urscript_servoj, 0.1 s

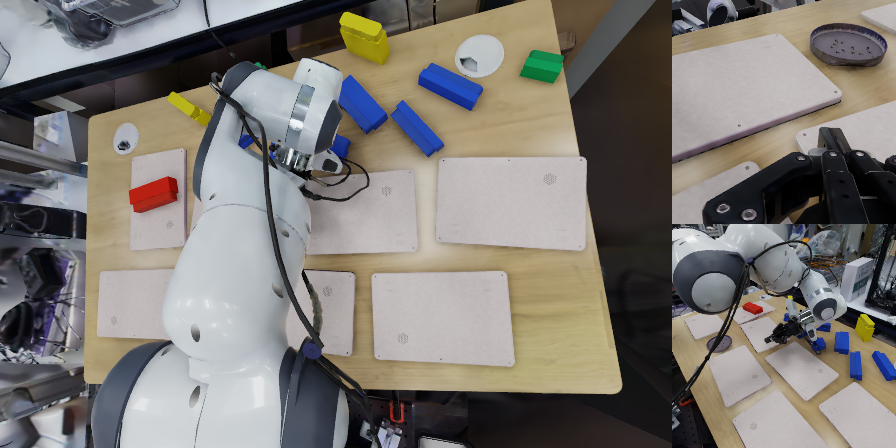R joints -8 59 13 -71 19 73 27, 498 130 57, -79 42 -44, 46 89 1, 2. Camera 459 -199 700, 9 28 -95, 7 -96 -28
servoj([-0.1439, 1.0243, 0.2290, -1.2407, 0.3263, 1.2733, 0.4625])
rq_move(249)

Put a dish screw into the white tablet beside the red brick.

servoj([-0.1464, 1.0138, 0.2280, -1.2611, 0.3277, 1.2818, 0.4601])
rq_move(255)
